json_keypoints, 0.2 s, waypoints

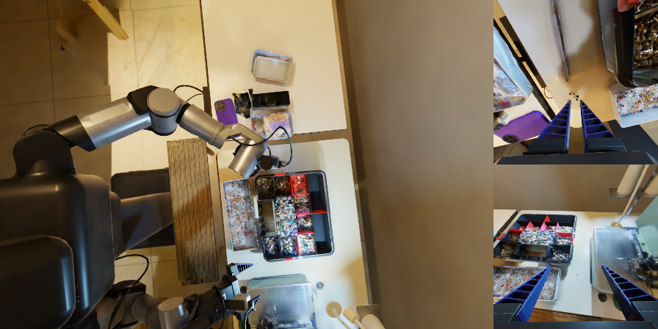R 438 -231 162, 80 10 -59, 11 -99 -1, 103. L 449 179 28, 0 0 -100, -30 -95 0, 20. Camera 446 110 1039, 0 5 -100, 99 -10 0
{"right": {"points": [342.2, -242.8, 232.7, 431.0, -169.7, 162.3, 445.0, -292.3, 160.8]}, "left": {"points": [448.3, 178.8, 148.1, 442.7, 159.4, 28.1, 454.8, 197.8, 28.1]}}

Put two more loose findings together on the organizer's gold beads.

{"left": {"points": [447.7, 178.8, 142.6, 441.2, 158.8, 22.6, 453.8, 198.8, 22.6]}}
